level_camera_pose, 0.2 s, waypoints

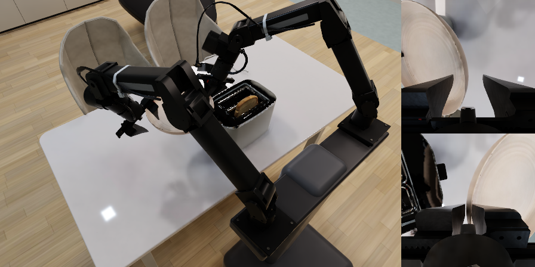R 18 657 699, -43 86 -27, -73 -50 -46, 8. L -161 655 576, 40 87 29, -68 50 -54, 50. Camera 911, -1 77 63, 100 1 0
R504664425457586473427450454008 L460664394540587529432550446050

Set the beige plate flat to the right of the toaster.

R506664426457586474426450455000 L458659392541587528432550446050
